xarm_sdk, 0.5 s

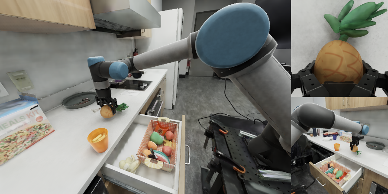R 793 87 249, 1 0 -100, -100 4 -1, 73. Camera 377 461 588, 37 -81 -45, -92 -39 -5
arm.set_servo_cartesian([792.6, 86.6, 248.6, -179.5, 0.0, -92.5])
arm.set_gripper_position(734)

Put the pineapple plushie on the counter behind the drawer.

arm.set_servo_cartesian([792.5, 86.8, 243.4, -179.5, 0.0, -92.6])
arm.set_gripper_position(850)
